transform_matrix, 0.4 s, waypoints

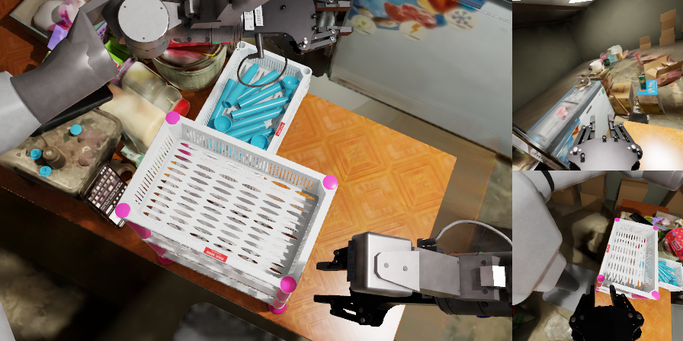R 270 -28 438, -22 67 -71, 95 32 1, 29. L 596 90 468, 52 -85 -13, -83 -46 -33, 25. Camera 172 17 1018, 30 14 -94, 43 -90 0
right matrix: -0.230 0.947 -0.223 0.270 0.668 0.320 0.671 -0.028 0.707 0.006 -0.707 0.438; gripper: 0.029
left matrix: -0.217 -0.828 0.517 0.596 -0.277 -0.456 -0.846 0.090 0.936 -0.327 -0.130 0.468; gripper: 0.025

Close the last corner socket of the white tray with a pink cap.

done
